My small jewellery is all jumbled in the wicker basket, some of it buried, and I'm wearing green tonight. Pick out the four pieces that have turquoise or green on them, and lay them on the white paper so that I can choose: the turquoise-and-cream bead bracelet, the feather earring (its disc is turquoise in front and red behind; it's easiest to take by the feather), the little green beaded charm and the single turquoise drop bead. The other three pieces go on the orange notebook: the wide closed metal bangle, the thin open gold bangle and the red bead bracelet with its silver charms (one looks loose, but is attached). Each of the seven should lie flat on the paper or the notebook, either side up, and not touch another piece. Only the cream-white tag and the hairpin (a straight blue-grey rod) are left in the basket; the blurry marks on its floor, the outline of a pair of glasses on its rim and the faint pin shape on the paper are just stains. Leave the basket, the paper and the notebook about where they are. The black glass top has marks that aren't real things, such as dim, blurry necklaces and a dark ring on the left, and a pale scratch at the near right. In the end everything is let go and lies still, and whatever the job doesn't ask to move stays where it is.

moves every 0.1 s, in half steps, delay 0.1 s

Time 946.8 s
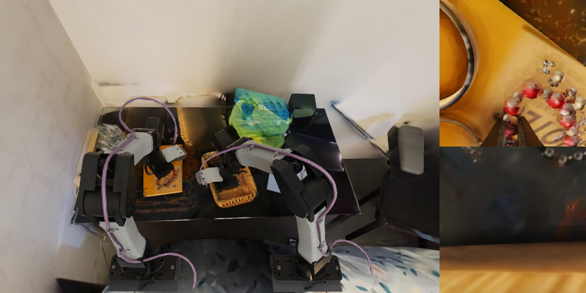C559 R498722342464592486465500594030 L452718355509600504563498422007

R509510494 L497496503
R509510494 L499496503
R509510494 L499496503
R509510494 L499498503
R509510494
R509510494
R507510495
R509510494500500496480 L499500503502500499514
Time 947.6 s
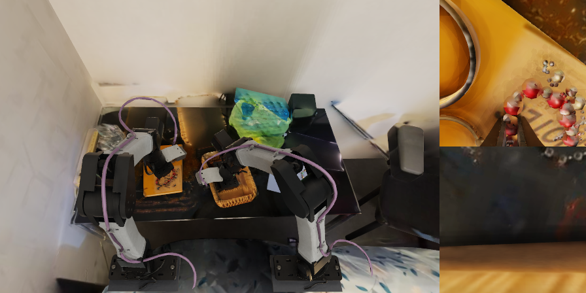C559 R498722342464592486465500594030 L451718355509600505563498422007

R509510496500500496480 L501500502502500499511
R509508496500500494489 L501500502500500500509
R510508498500500494494
R510510498500500494494
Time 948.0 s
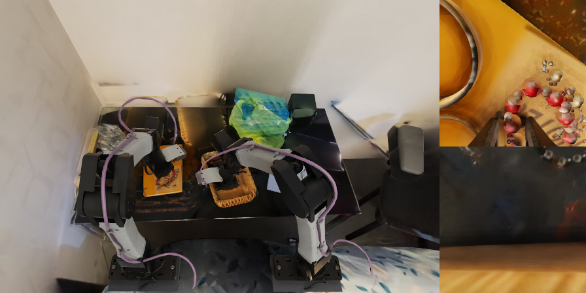C559 R498722342463592487466500594017 L451718356509599505563499422018

R510510498500500494494
R510508498500500494504
R510510498500500494500
R510508498500500494500
R510508498500500494500
R510508498500500494500
R510510498500500494500 L499504498
R510508498500500494500 L498504496
R510508498500500494500 L499502498
R510508498500500494500 L501504497
R510508498500500494500 L501502497
R510508498500500494500 L498502496
R510508498500500494500 L499502498
R510508498500500494500
R512504497500500494500 L501498497
R514498498500500494500 L499492498
R525492498500500494500 L499476498
R536488498500500494500 L499458498
R546472501500500494500 L499432498
